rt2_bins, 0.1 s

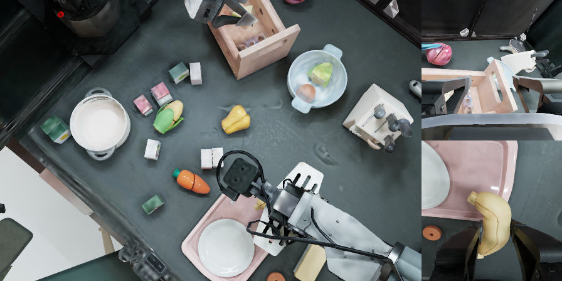R -58 -103 84, 1 -3 -100, 99 14 0, 30. L 162 177 162, 50 -76 -41, -57 -65 51, 63. Camera -107 17 731, 9 9 -99, 66 -75 -1

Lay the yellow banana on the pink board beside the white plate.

0 126 130 121 128 128 122 255 128 128 128 128 128 128 0
